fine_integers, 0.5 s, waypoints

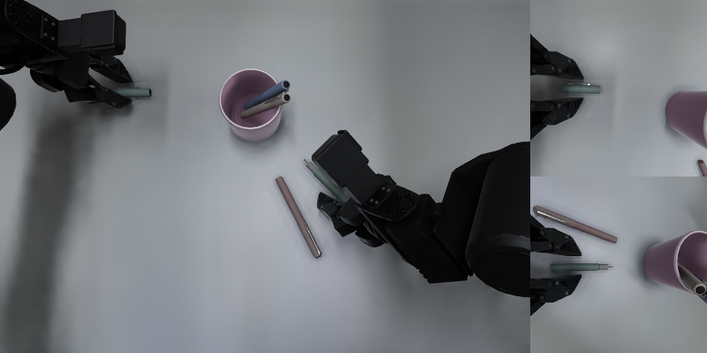R 375 -71 20, 28 27 -92, 70 -72 0, 32. L 538 275 21, 0 -28 -96, -100 -2 0, 32. Camera 301 14 702, 14 4 -99, 0 -100 -4
37536,-7138,2023,-27226,-11061,-5473,3186,53781,27486,2099,20978,-20456,2901,3225

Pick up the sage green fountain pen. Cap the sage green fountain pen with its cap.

37461,-7171,1801,-27296,-10970,-5473,0,53688,27541,1880,20975,-20449,2886,0
